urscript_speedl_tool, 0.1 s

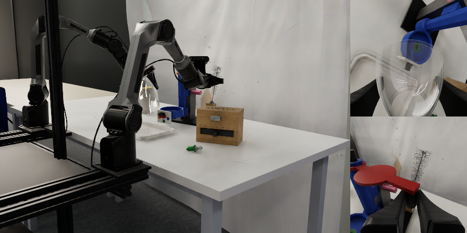R 125 152 1446, 29 12 95, 96 -2 -30, 17. L -114 200 1461, 55 83 8, 83 -54 -17, 84. Camera 349, 0 20 98, 100 0 0

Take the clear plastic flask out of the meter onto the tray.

speedl(in_tool([0.000, 0.000, 0.000, 0.00, 0.00, 0.00]), a=5) # right
rq_move(255) # right
speedl(in_tool([-0.058, -0.035, 0.019, 0.25, -0.23, -0.53]), a=5) # left
rq_move(144) # left
